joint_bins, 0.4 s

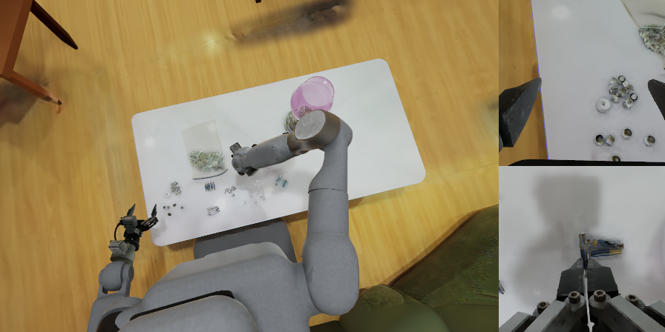R joints 17 68 -109 88 137 -18 33, 358 -120 40, 0 0 -100, 38 -92 0, 6. L joints 117 -54 -44 -114 -29 4 10, 294 335 183, 78 -20 -59, -24 -97 2, 88. Camera 193 -97 1232, 15 -3 -99, -23 -97 0

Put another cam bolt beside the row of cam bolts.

111 141 155 124 152 141 162 0 128 128 128 128 128 128 128 255
